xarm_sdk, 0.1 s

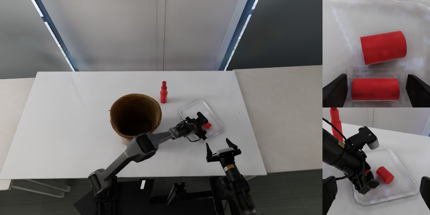R 179 -264 166, 94 18 -29, 21 -97 8, 100. L 328 -224 25, 37 -55 -75, -82 -57 0, 70. Camera -141 32 1073, 50 -2 -86, -1 -100 1
right.set_servo_cartesian([178.6, -264.3, 166.5, 164.2, -72.7, 27.3])
right.set_gripper_position(850)
left.set_servo_cartesian([328.4, -224.1, 25.3, 179.7, -41.5, -55.3])
left.set_gripper_position(596)

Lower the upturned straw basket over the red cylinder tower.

right.set_servo_cartesian([178.6, -264.3, 166.6, 164.1, -72.7, 27.4])
left.set_servo_cartesian([328.6, -224.8, 29.1, 179.5, -42.0, -55.1])
left.set_gripper_position(598)
